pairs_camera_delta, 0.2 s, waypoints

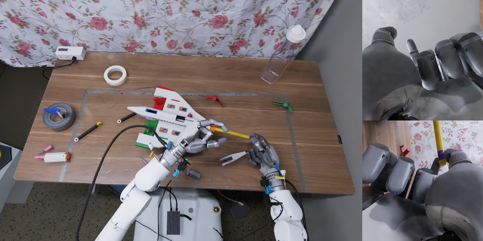R 278 66 839, -71 -70 -8, -21 32 -92, 9, tips -33 -158 228, -32 -174 230, -13 -144 135, 8 -147 132, 28 -154 129. L 134 46 659, 97 13 -22, 24 -79 57, 23, tips -59 149 224, -58 181 224, -25 147 126, -5 154 128, 13 161 121. Camera 947, 1 -43 -90

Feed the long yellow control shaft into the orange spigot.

R: position x=-9 y=-3 z=+0 rotation rx=+0.2 ry=+0.0 rz=+0.1 grip=-9 thumb thumb_x=+0 thumb_y=+0 thumb_z=+0 index index_x=+0 index_y=+1 index_z=+0 ring ring_x=+0 ring_y=+0 ring_z=+0 | L: position x=+0 y=+0 z=+0 rotation rx=+0.1 ry=+0.0 rz=+0.0 grip=+2 thumb thumb_x=+0 thumb_y=+0 thumb_z=+0 index index_x=+0 index_y=-1 index_z=+0
